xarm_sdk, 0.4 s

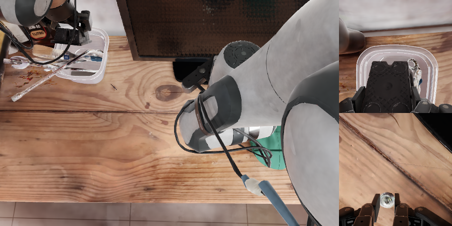R 407 -185 90, 1 0 -100, 64 -77 0, 24. L 629 226 173, 8 5 -100, -7 -100 -5, 68. Camera 153 -60 884, 31 1 -95, 1 -100 0
right.set_servo_cartesian([407.1, -184.5, 90.0, 179.8, -0.3, 39.9])
right.set_gripper_position(232)
left.set_servo_cartesian([629.3, 226.1, 172.6, -177.0, -4.3, -4.3])
left.set_gripper_position(648)

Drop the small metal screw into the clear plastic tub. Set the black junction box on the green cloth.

right.set_servo_cartesian([405.3, -195.2, 116.3, 179.9, 0.0, 40.0])
right.set_gripper_position(0)
left.set_servo_cartesian([611.3, 225.9, 218.8, -177.3, -4.0, -4.2])
left.set_gripper_position(263)
